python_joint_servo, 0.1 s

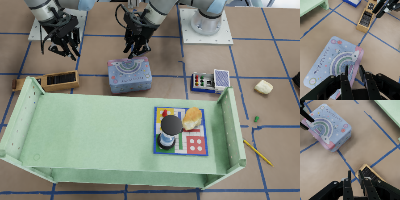R joints 79 -117 144 -124 -73 -65, 321 -213 138, 16 28 -95, 82 -57 -3, 21. L joints -114 -85 -143 -19 68 25, 292 -9 124, 19 -49 -85, -82 -55 13, 30. Camera 889 38 807, -49 5 -87, 1 100 5
right.servo_j([1.386, -2.042, 2.513, -2.158, -1.271, -1.135])
right.gripper.move(0.021)
left.servo_j([-1.985, -1.485, -2.498, -0.325, 1.194, 0.444])
left.gripper.move(0.030)

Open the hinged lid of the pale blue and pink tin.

right.servo_j([1.847, -1.953, 2.692, -2.668, -1.449, -0.479])
left.servo_j([-1.567, -1.179, -2.700, -0.651, 0.897, 1.099])
